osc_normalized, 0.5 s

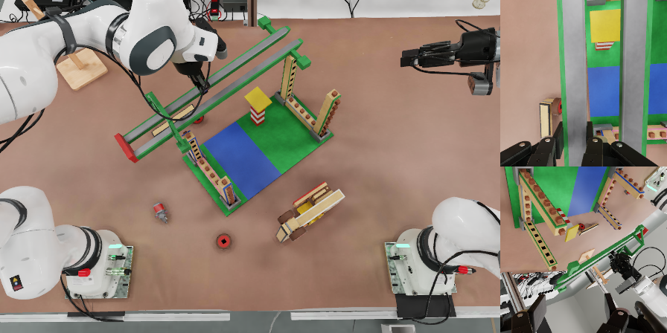R 420 -361 437, 20 87 -44, -73 43 53, 70. L 446 165 291, 6 -9 -99, -82 -58 1, 26. Camera -87 15 1036, 35 1 -94, -1 -100 -1

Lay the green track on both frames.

[-0.007, 0.001, 0.000, 0.004, -0.003, 0.003, -0.61, -0.202, -0.238, 0.020, -0.012, -0.007, 0.029, 0.99]
